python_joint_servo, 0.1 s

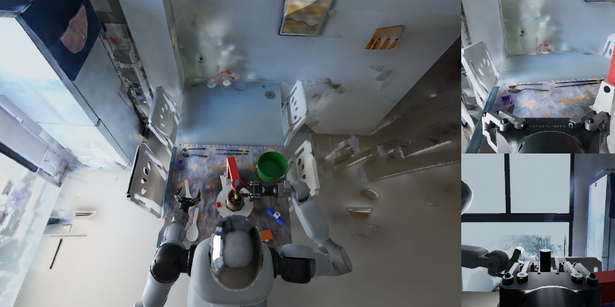R joints -59 45 15 113 46 -13 -66, 330 -20 349, -2 100 0, 100 2 0, 35. L joints 110 -71 -35 -128 -17 15 -4, 415 239 144, 94 -11 -31, -12 -99 -2, 102. Camera -87 26 1425, 50 -1 -87, 3 -100 2
right.servo_j([-1.023, 0.789, 0.254, 1.977, 0.796, -0.232, -1.145])
right.gripper.move(0.035)
left.servo_j([1.928, -1.241, -0.605, -2.237, -0.297, 0.253, -0.065])
left.gripper.move(0.102)

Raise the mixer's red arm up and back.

right.servo_j([-1.019, 0.796, 0.246, 1.980, 0.791, -0.235, -1.138])
right.gripper.move(0.000)
left.servo_j([1.930, -1.242, -0.604, -2.237, -0.297, 0.252, -0.064])
